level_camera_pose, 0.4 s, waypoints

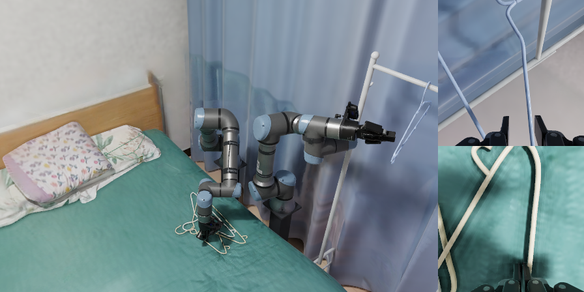R -70 1584 1347, 0 100 0, -60 0 -80, 6. L 599 739 1087, 86 -13 -48, -37 -82 -43, 30. Camera 1598, 0 58 81, 100 0 0
R483896587500600500440500420006 L650685522586487452463418457030

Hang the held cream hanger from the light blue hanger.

R482890587500600500440500420000 L650685522587487452463418457030
